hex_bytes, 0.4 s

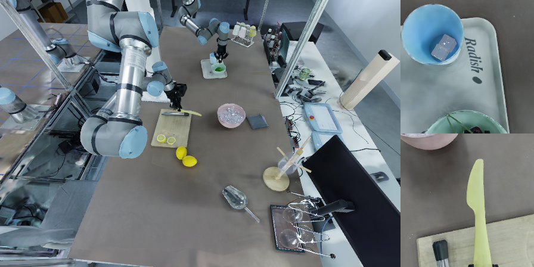R -133 841 804, 27 96 -6, -25 1 -97, 21. L 189 909 1468, 0 99 10, 100 0 0, 18. Camera 1008, 0 81 58, 100 -1 0

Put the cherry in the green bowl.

800800800800800800FFF7BD7F47EE800800800CB6
